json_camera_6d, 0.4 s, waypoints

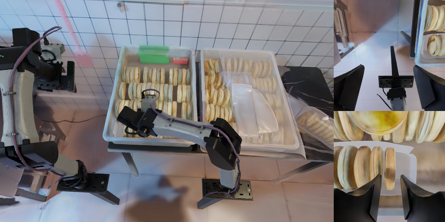R -76 63 892, 2 -19 98, 100 2 -2, 33. L -386 -83 745, 1 4 100, 100 5 -2, 87. Camera 922, 2 -51 -86
{"right": {"position": [-0.076, 0.063, 0.892], "rotation": [0.017, -0.982, -0.188, 1.000, 0.020, -0.017], "gripper": 0.033}, "left": {"position": [-0.386, -0.083, 0.745], "rotation": [0.049, -0.998, 0.041, 0.999, 0.048, -0.016], "gripper": 0.087}}

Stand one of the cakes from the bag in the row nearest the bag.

{"right": {"position": [-0.071, 0.080, 0.917], "rotation": [0.017, -0.983, -0.185, 1.000, 0.020, -0.018], "gripper": 0.033}, "left": {"position": [-0.386, -0.083, 0.745], "rotation": [0.049, -0.998, 0.041, 0.999, 0.048, -0.016], "gripper": 0.087}}
